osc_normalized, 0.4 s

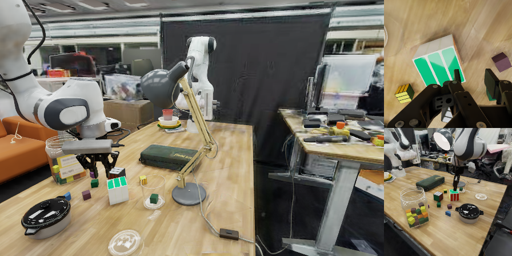R 519 107 117, 8 7 -99, -59 81 1, 37. Camera 144 -467 493, 84 46 -30, 48 -88 2

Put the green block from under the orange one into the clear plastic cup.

[0.077, 0.287, -0.059, 0.025, -0.030, 0.108, 0.16]
